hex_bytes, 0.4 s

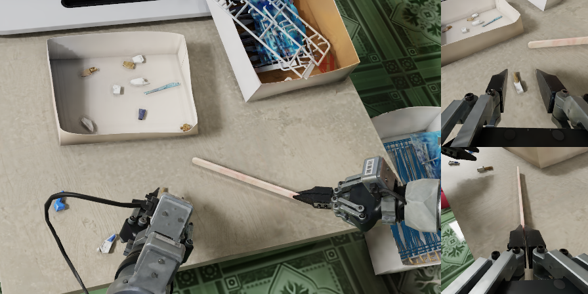R 313 839 460, -83 50 24, 28 1 96, 3. L 109 812 420, 19 48 86, 96 9 -27, 35. Camera 855, 19 83 53, 98 -22 0

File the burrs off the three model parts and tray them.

7F88028067FB7F7803FFF7B17DB7B1923783669A71
